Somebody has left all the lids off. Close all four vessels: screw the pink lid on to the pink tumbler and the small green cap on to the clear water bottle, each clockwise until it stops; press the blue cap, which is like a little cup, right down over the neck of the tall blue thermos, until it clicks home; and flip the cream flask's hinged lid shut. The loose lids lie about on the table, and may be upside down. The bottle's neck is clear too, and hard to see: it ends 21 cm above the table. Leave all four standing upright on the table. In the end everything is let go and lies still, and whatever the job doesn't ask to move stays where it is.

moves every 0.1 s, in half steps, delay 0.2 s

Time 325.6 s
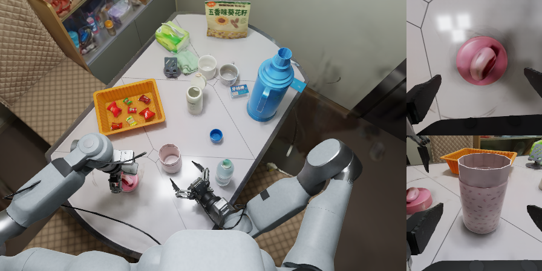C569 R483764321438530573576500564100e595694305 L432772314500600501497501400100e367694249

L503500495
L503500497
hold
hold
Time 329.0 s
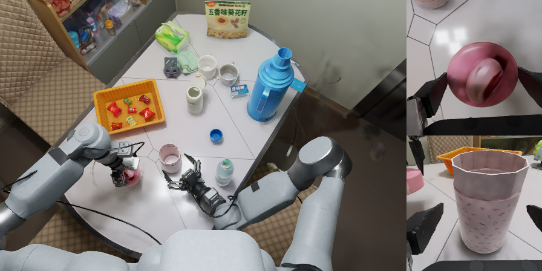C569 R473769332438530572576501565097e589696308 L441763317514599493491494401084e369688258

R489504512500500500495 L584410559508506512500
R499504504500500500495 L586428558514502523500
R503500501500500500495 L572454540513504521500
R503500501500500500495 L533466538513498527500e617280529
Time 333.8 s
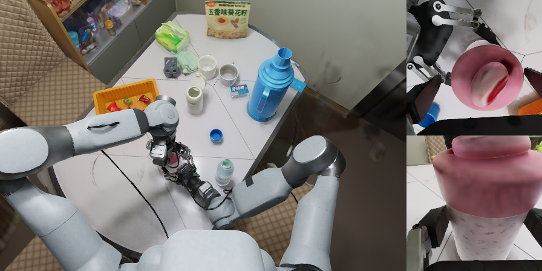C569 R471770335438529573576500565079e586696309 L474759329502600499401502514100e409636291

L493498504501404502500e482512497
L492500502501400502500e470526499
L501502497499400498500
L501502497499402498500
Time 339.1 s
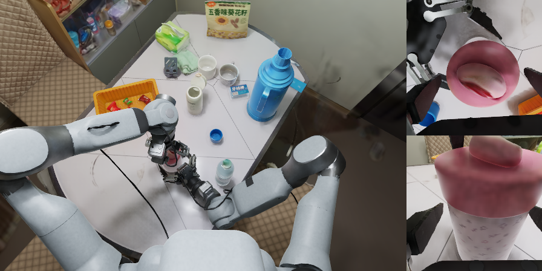C569 R471769335438529573576500565100e587696309 L474759330502600499403502522100e410636291

R541476438497492499500 L524454541500490494500
R533470420496474495500 L548460571501492491492
R519466410495460491500 L566472588501494489492e533530544
R513452410496446489500 L584494584498478494484e556540562
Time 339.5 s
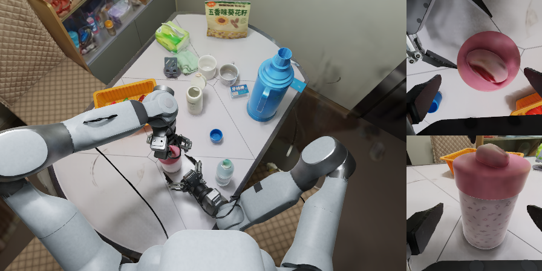C569 R477765323432531566570500571100e595688305 L478751336506600499401506515098e413635293

R506446408498436486500e579366439 L594510577497464497484
R513434422502434487500e574364423 L604530561497454503485
R514428428503436489500 L598546554496446508491
R517420436508438491500 L591558540494448508500e587576560
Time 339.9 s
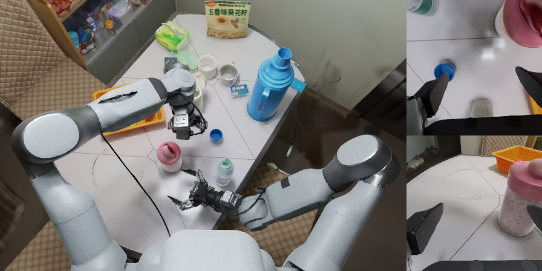C569 R477755302413539529531499595100e606665296 L497752351509600498401509491079e427641303

R518418439508440493500 L583562536494450508500e573594556
R515438463509458495500 L570548521492462502500
R511454484508474498500e510468467 L553532514494476502500
R504476494504488499500e511492482 L520512515499486503500
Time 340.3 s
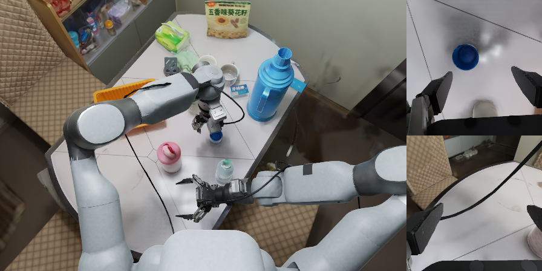C569 R480741288410543493490495599100e612646285 L514764356504600495409502459075e442651312

R500490506 L507504508e504514505
R499498504 Le495510504
R499500504
hold
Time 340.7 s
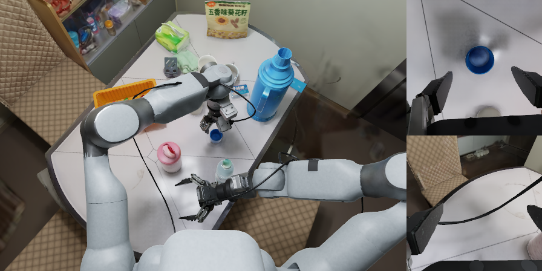C569 R480738287411544489484494599100e613643281 L517765358504600495411501454075e447656314

hold
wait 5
L501508497
L501516497
L501532496
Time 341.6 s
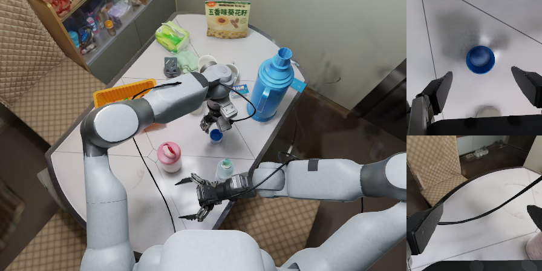C569 R480738287411544489485493599100e613643281 L517765358503600495412501453075e447657315

L501546496e493540511
L501552491e491548511
L506550487
L506542492
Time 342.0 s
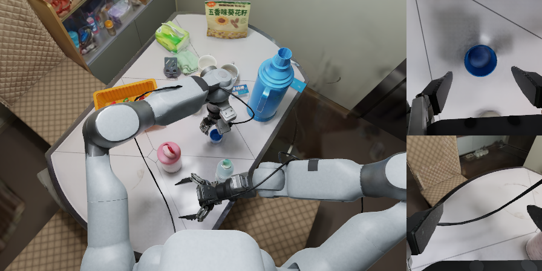C569 R480738287411544489485493599100e613643281 L516773357503600496412501453075e446662316

L503540497
L501530497e494536506
L501522497e489534506
L507510496499500498492
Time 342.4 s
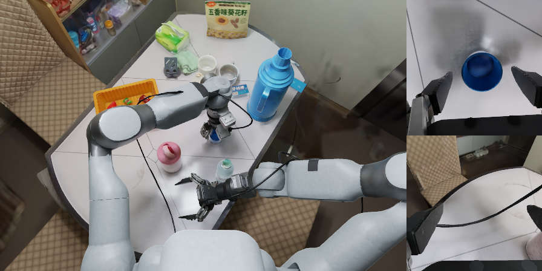C569 R480738287411544489485493599100e613643281 L517781357503600496411500454075e446667317

L504502499499500498492
L502498499499500498484
L502500499500502500484
L501500497500502500484
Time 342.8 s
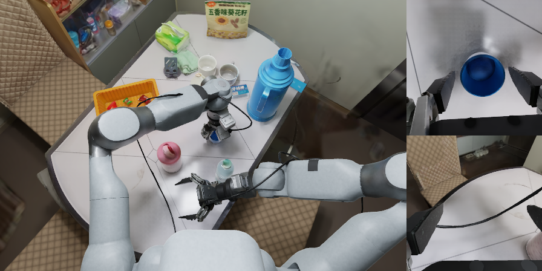C569 R480738287411544489485493599100e613643281 L517782357504600495412501453065e445671318

L501500497500500500484
L501500497500500500484
L501500497500500500484
L501500497500500500492
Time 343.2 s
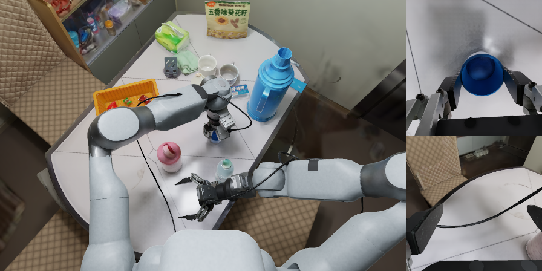C569 R480738287411544489485493599100e613643281 L517782357504600495412501453050e445671318

L502500499500500500492
L502500499500500500492
hold
R510488511490502501500 L500486500
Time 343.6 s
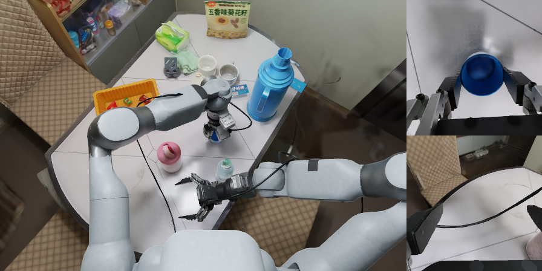C569 R480738287411544489485493599100e614643281 L517782357504600495412501453050e444670317

R521478525482504502500 L501474502499500496490
R543456560466510505500 L502438508497498484490
R560442579454516509500 L503412516493494473490
R570434604449522512492 L505388522492490456490e397500481
R572434605444522514492 L507380521488488445490e382518473
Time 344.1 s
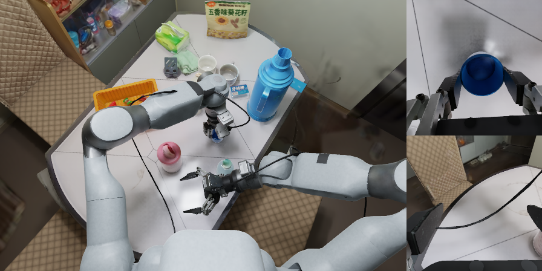C569 R487730295409537483489518598100e618645276 L518772357514599492413509452050e437669316

R574436611445524518484e538542475 L504376513486484437490
R576440610446526522484e537546477 L504378507488484437490
R577440607448528527485 L499378498488484439490
R578442605450530529492 L497380490488482439490
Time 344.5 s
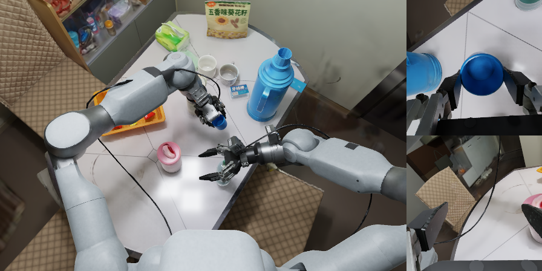C569 R502716314403518486499556583084e625650270 L520746360554583488428538442050e415672309

R583444601453530530500 L494380483491482440490e402556439
R586446596457532531500 L492382475489482440490e410564437
R586450590464532531500e532538462 L493378471488484439490
R585450580468530531500e529538459 L488380470488484439490
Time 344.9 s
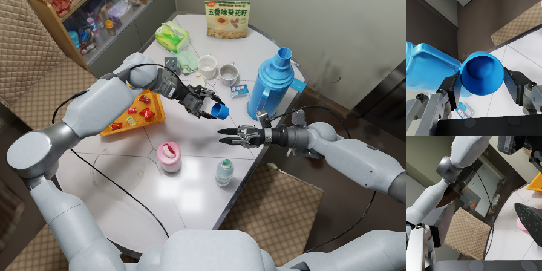C569 R517703334400494505499580559076e631658265 L519721357585551492458558430050e396679298

R563460557478522524500 L484386471490484442490
R542472537489514516500 L484394470489486447490e453554440
R520486517494506508500 L488422477491490461490e471548457
R508496506 L493448484495494472490
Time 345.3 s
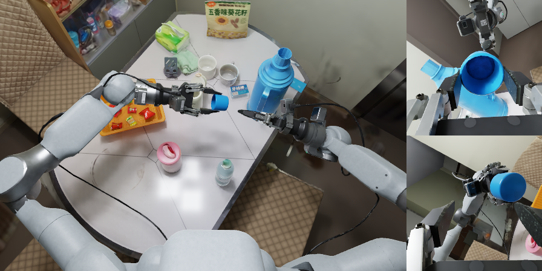C569 R530695346405480523493589546076e635662259 L517697353599512500493563422049e385688287

L495474491498498488490
L497494497
hold
hold
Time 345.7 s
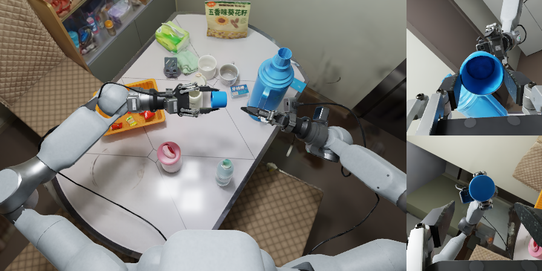C569 R531695347405479524492589545076e635663259 L516690351600500503502561421049e382693282

hold
R490498503
R483494506
R463490510
R449488512501500497500
R442488510
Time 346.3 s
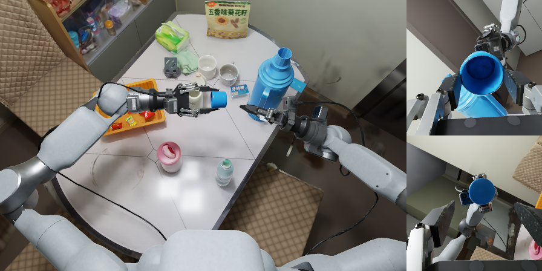C569 R528694349406479525492589545076e634662261 L516690350600500503502561421049e382693282

R444486510
R448490509e491506524
R453492505e494512519
R467494502
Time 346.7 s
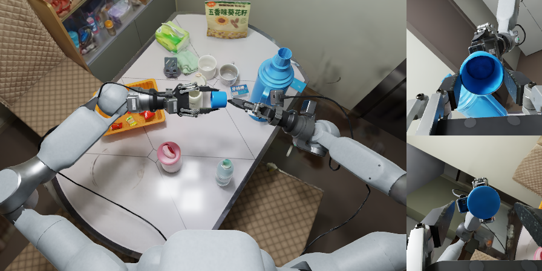C569 R518691352405480525494589545076e631660266 L516690350600500503502561421049e382693282

R473496502
R485498501500500500492
R493500498500500500492
R497500497500500500484e507512496
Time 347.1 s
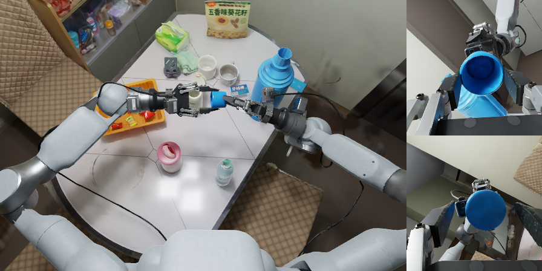C569 R513690353405480525493589545074e631661269 L516690351600500503502561421049e382693282

R497500499500500500484e507512496
R497500497498498501484
R497500497500498500484
R497500499500500500484
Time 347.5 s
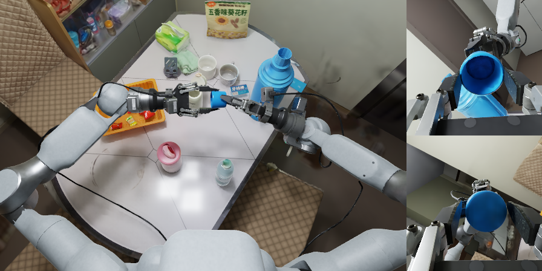C569 R513690353405480525493589545055e631662268 L516690351600500503502561421049e382693282

R499498498500500500484
R499498498500500500492
R499500498500500500492 L500500500500500500526
R499500498500500500492 L500500500500500500526
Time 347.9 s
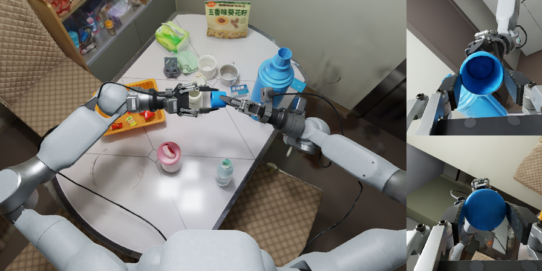C569 R513691353405480525493589545051e631662268 L516690351600500503502561421049e382693282

R513502496 L489500499500500500521
R527506493 L479500499500500500506
R553506502503500491490 L456500502
R573506510506500481490e524510452 L441498507499498498500e482516470
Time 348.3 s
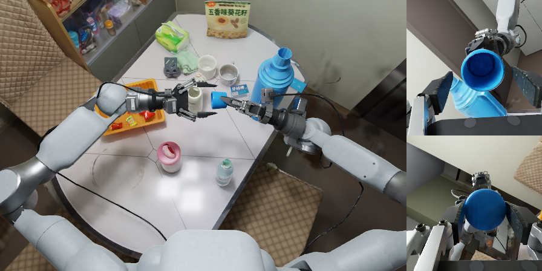C569 R515691351405480525493589545051e632663266 L514690350600500503502561421074e381693281

R591488542514502464490e519490454 L437498533497492497500e488522477
R593476560517500448490 L443496552494488496500
R594454577522500438490 L457494575491484499500
R594452581521500434490 L466492589488482502500
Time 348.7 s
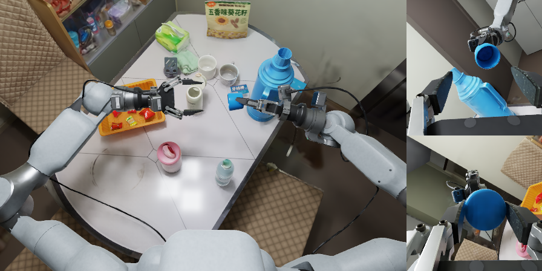C569 R530692355402502521513585551051e634659260 L503690355600499506506560420074e379694278

R589448578520500432490 L481490571490486503500
R586448575518502433490e394340530 L489490550493490504500e511506513
R586458569515502430490 L497492522497494503500e506508504
R591470567512502427490 L499492504
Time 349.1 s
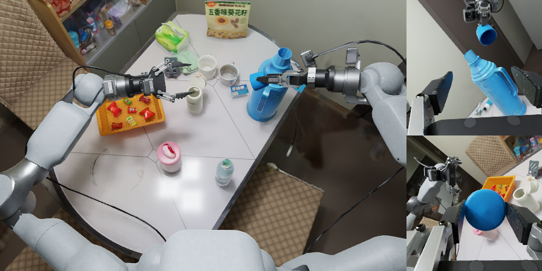C569 R546684369413544521547564561051e622641263 L498689370598502517513554417074e380694279

R584476563509502430490e364408540 L501500497
R576482559508502428490
R572492552507502430490
R560496548504502436490
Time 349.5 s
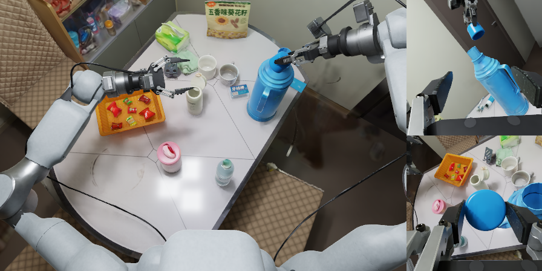C569 R562680380445580524570529565051e597620271 L497688371598503518514554417074e380695280

R543504534502502453490e408484534
R526502523500502468490e428492525
R525502511499502484490
R510500505
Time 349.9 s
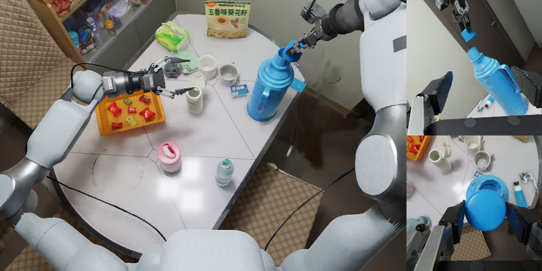C569 R571680387475593526576503565051e581615277 L498689371598503518514553417074e380695280

R508500504
R505500503
R504500501
hold
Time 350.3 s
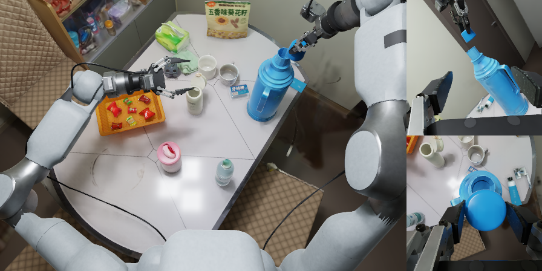C569 R572680387477594525576501565050e578615278 L498688371598503518514553417074e380695280

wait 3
R492502509
R487504517
R475514525503500501490
R466518532
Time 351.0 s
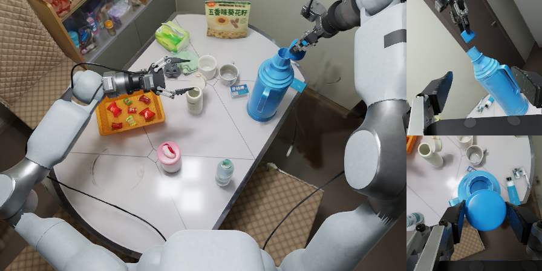C569 R572680389478594526576501565050e577616279 L498688371598503518514554417074e380695280

R473526521
R482532514
R491534505e490500503
R493538498e492498501
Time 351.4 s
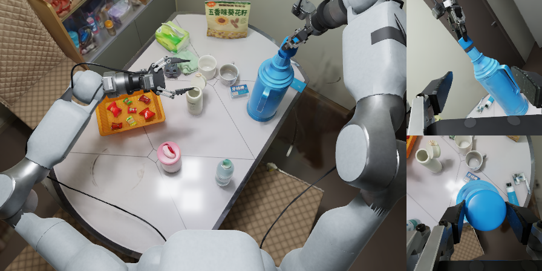C569 R567684394477594527576500564050e576618282 L498688371598503518514554417074e380695280

R501538496
R501536496
R499532498
R499530498
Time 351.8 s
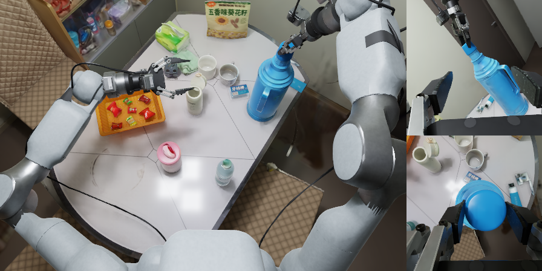C569 R566691394477594527576500565051e575618283 L498688371598503518514554417074e380695280

R501526497
R501526496
R501524496e491496499
R502524493e489496497
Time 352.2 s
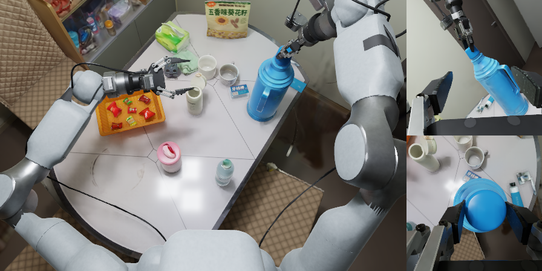C569 R566696394477593527576500565051e576618283 L498688371598503518514554417074e380695280

R506526492
R503526491
R504524492
R504516492
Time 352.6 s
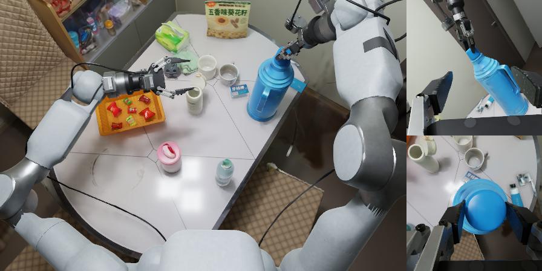C569 R566697394476593528576500565051e575617282 L498688371598503518514554417074e380695280

R504516492
R504516492
R504516492
R504516492
R504516492
R504516492
R504516492
R504516492
R504516492
R504516492
R504516492
R504516492
R504516492
R503514495498500501531 L502508506491498505500
R503512495498500501531 L501516510482496510500
R503496497498502501524 L504528518468490519500
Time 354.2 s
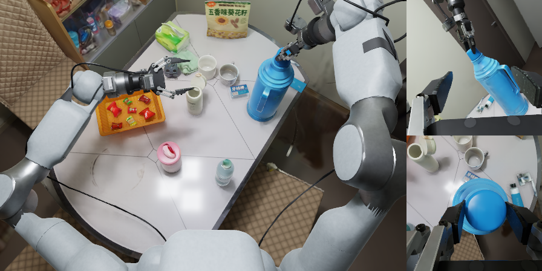C569 R566698394476593528576500565056e575617282 L498690371598504519514552415074e380694280

R502474499498500501507 L506540525458486526500
R497450497501496497500 L507546529453482530500
R492434494505494496500 L508550531451478531500
R460448481514480491500 L507556534452470528500e519484525
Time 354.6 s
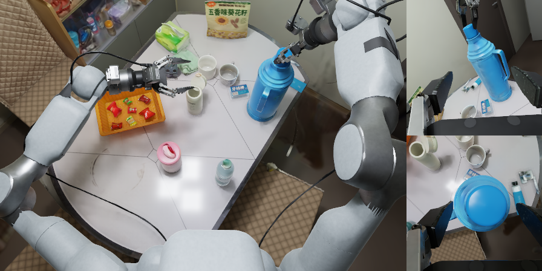C569 R567695392476593526575501566080e575616281 L498698376593527524516528405074e382691282

R435470475523468486500 L505560534456464527500e521488527
R395516461526458489500 L507560527459460524500
R380548455529456491500 L508562525461458523500
R379580451524462503510e555488455 L507564521468454523500
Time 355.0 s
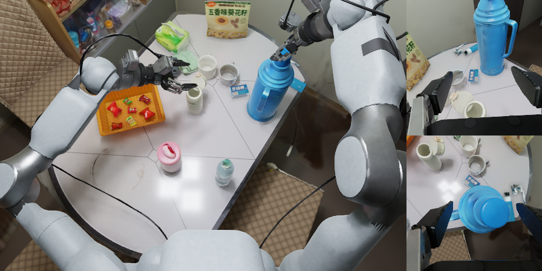C569 R556688391478590537561483578080e574611273 L498711385577554534540501408074e385684287

R384594454522468510510e580510480 L503568522471452526500
R392606459518476522508 L493572523474448531500
R395616461514480525500 L490570526480446534500e578392540
R416628468510488530500 L492560521483450533500
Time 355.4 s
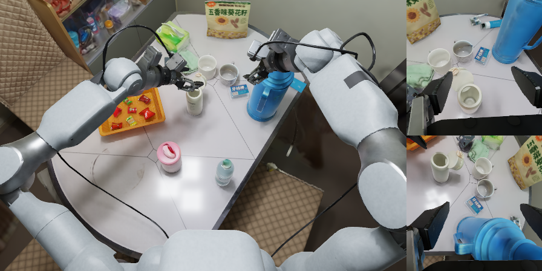C569 R534703385464580548544468584090e583611268 L499724391554573543571489430074e393667293

R426632472505494534500e570578566 L496554520484452528500
R438638478502500539500e576602578 L498536520490464520500
R439638482502502546500 L497522518494476515500e568454522
R448644483501508548500 L495508512498488507500e546452504
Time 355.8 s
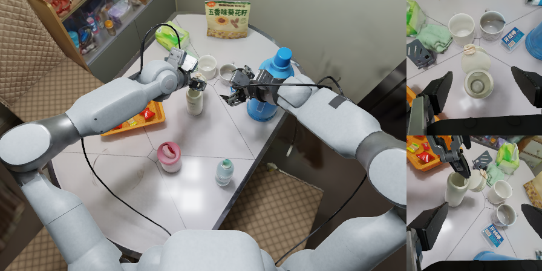C569 R520727383445564553547471583090e594624279 L498736394523585547591499458074e408654301

R458646486500512551500 L492498509502496506500
R467642488500512552500e544690572 L494496506
R476636497502514552500e543712553
R488602502500514540500 L499498503e517470494
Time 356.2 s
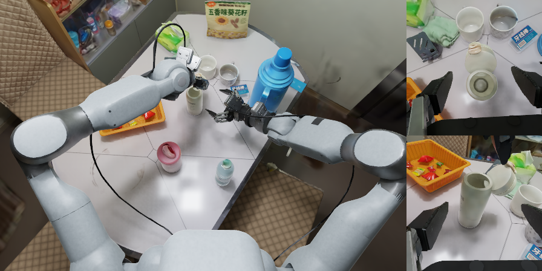C569 R510753381429539559559488580090e602652294 L498737395518586547593501463074e415649303

R490574501500510525500 Le520464491
R496528508502506512500e514566498 L495496504
R497512503e516536491
R502496506
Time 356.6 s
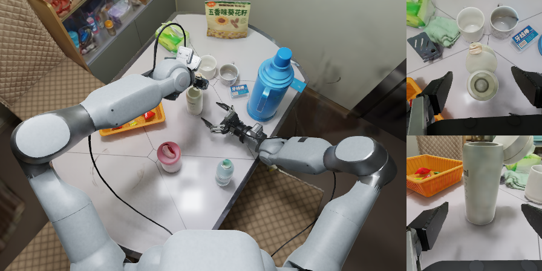C569 R507769381427524564566500575090e606677299 L498736396517586547593501463074e417646302

R499496504
hold
hold
hold
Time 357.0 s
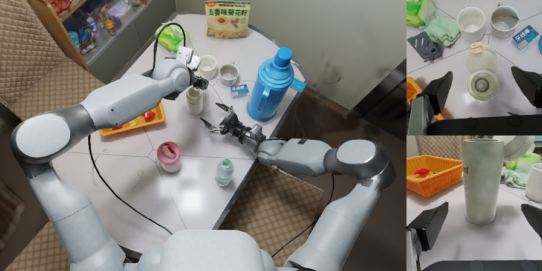C569 R508768382427523565566500575090e608680299 L497737396517587547593501463074e417645302

hold
hold
R492502507 L503508503
R485504513 L504516507500502500500
R468508525e497538503 L508532512
